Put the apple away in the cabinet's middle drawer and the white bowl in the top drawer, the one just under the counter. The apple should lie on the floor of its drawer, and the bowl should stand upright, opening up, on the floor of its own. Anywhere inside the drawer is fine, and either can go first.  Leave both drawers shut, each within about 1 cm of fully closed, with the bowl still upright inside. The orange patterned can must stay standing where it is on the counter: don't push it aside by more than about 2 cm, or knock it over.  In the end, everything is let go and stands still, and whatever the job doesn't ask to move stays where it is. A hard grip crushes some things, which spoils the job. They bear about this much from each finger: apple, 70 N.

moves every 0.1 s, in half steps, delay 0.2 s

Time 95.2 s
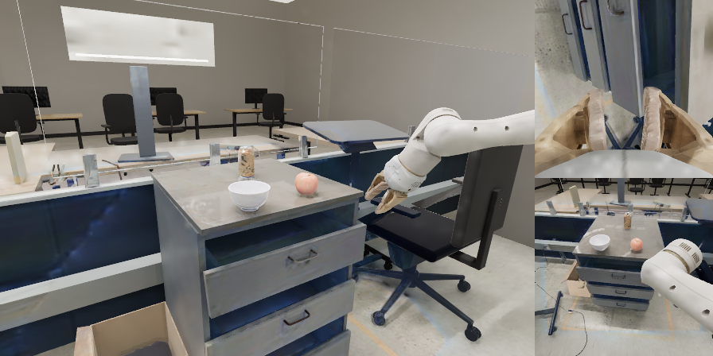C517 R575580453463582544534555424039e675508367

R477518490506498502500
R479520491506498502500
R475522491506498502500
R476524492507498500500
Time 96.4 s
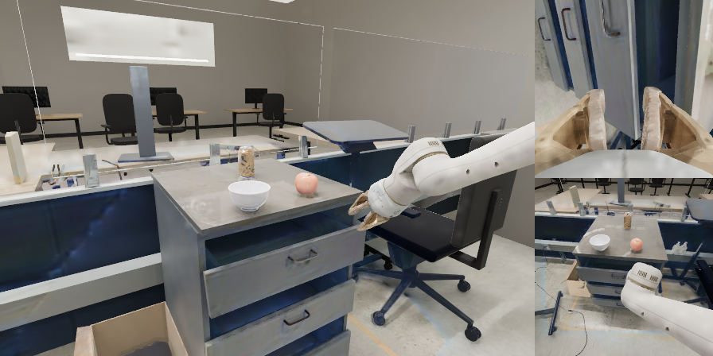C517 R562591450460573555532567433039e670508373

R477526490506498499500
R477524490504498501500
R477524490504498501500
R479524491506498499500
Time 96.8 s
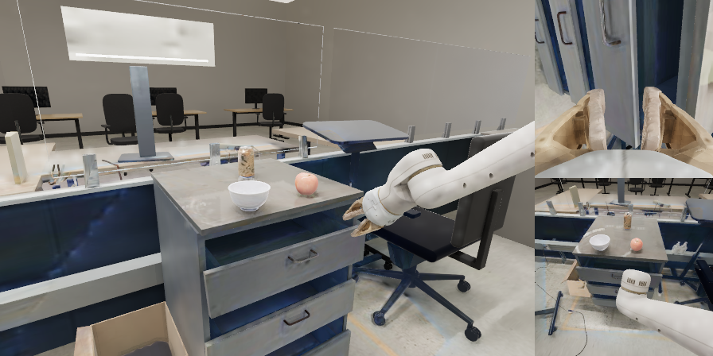C517 R558595449459570558531571436039e667509377

R477524490507498500500
R476526489506498502500
R477526490504498501500
R479524491506500499500
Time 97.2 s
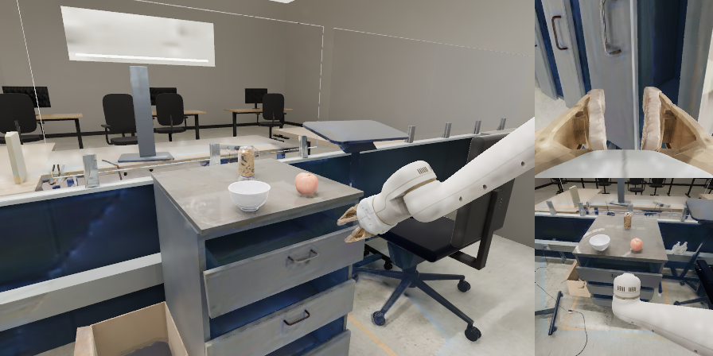C517 R554599448458567561530574440039e664509382

R479524491506500499500
R477526487506498499500
R476526489506498499500
R476526489506498502500
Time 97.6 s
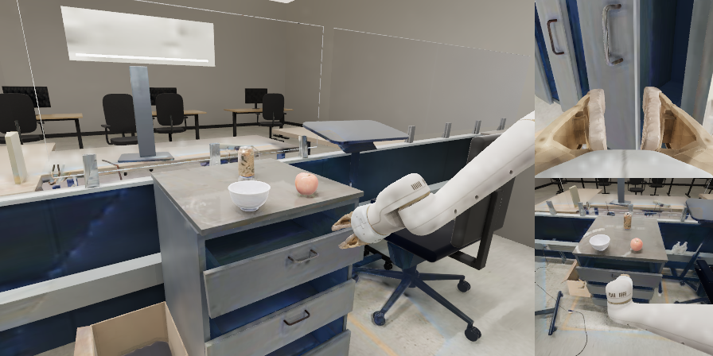C517 R550602447458564565530577443039e659511387

R477524490504498501500
R479524491506498499500
R478524493
R476528492504498501500
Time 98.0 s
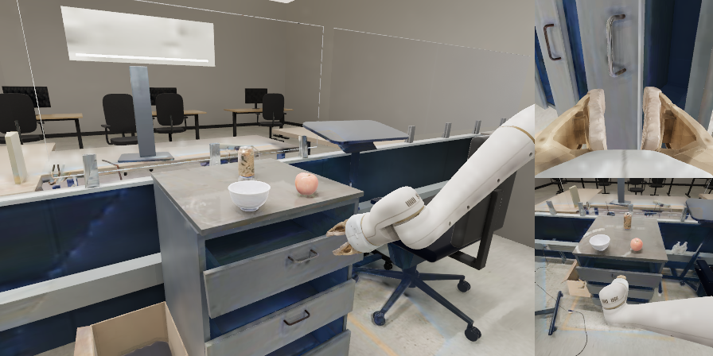C517 R546606445457560567529580447039e653512392

R476526495506500502500
R478526493506498499500
R480526497
R479526501503500500500
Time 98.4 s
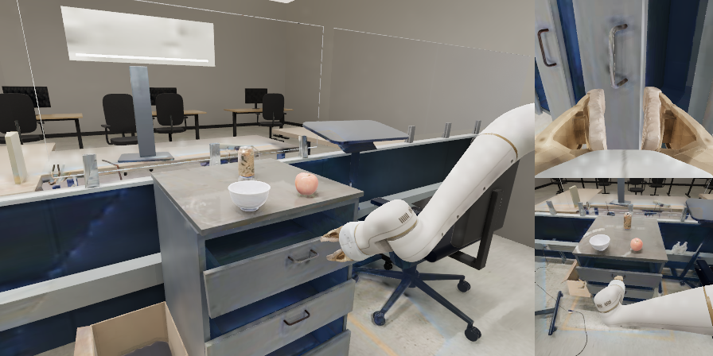C517 R542610445456556570528583451039e647514398

R480526507
R478526506503500500500
R481522508
R483522509503498500500
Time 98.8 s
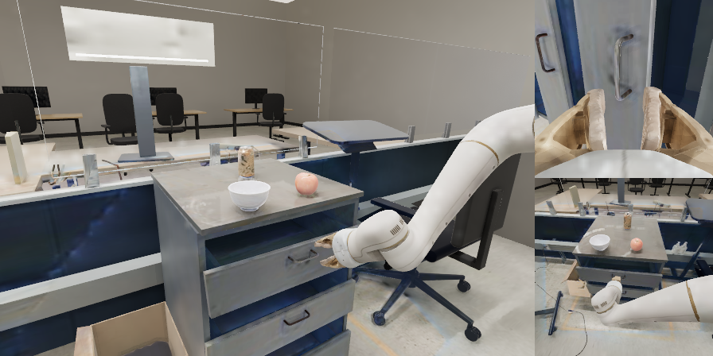C517 R538614446456555571528584453039e640517404

R486520515
R488520516
R489516514
R489514511
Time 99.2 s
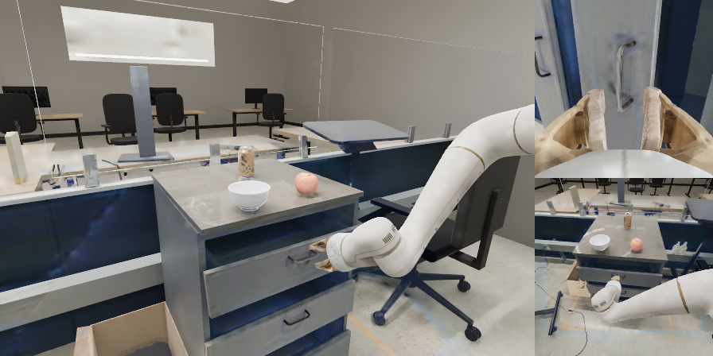C517 R535618448455553572528585455039e635519408

R490514510
R491512511
R493510510
R493510510
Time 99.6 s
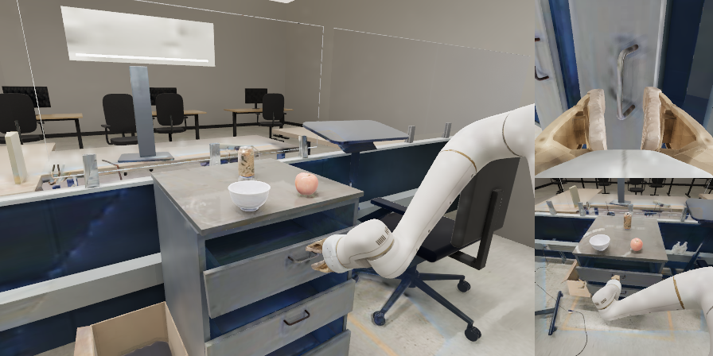C517 R533620450455553572528585455039e633521410

R494510508
R494510508
R495508506
R495508506
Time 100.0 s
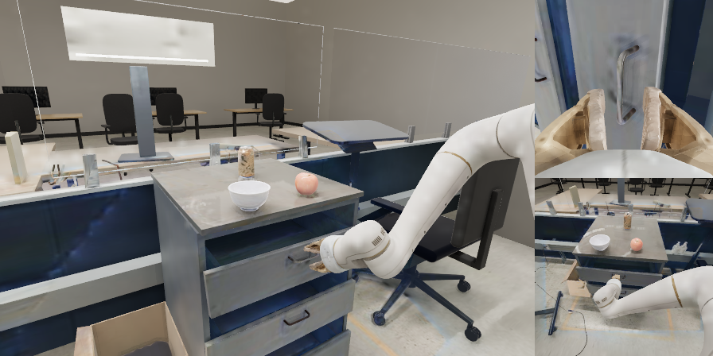C517 R531622452456553572528585455039e631522412

R494508508
R494508508
R494508505
R494508505
